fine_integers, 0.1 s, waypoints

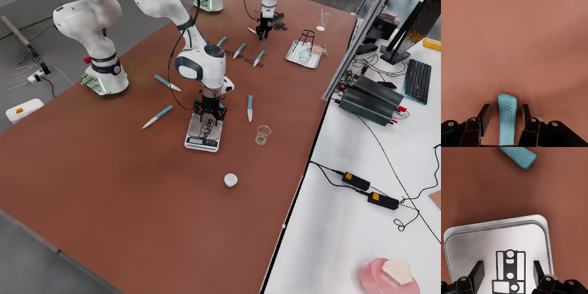R 544 -517 47, 0 0 -100, 98 20 -1, 66. L 468 372 14, 5 11 -99, -43 -89 -12, 46. Camera 866 -1163 848, -21 55 -81, 88 46 8
54397,-51743,4737,-19868,-24322,97,6616,46825,37205,1361,-29465,6734,-359,4568

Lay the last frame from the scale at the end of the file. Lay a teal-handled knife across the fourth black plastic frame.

54127,-51658,4737,-19861,-24325,98,2616,46825,37205,1561,-29436,6738,-424,594
